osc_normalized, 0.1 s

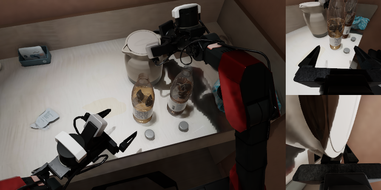R 558 -204 148, 77 36 -52, 47 23 85, 27. L 276 -32 106, 59 -77 -24, -80 -61 1, 99. Camera 29 -45 654, 51 -10 -85, -20 -98 0

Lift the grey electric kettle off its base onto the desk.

[-0.001, -0.005, 0.002, 0.000, 0.000, 0.000, 1.00, 0.000, 0.000, 0.000, 0.000, 0.000, 0.000, -0.99]
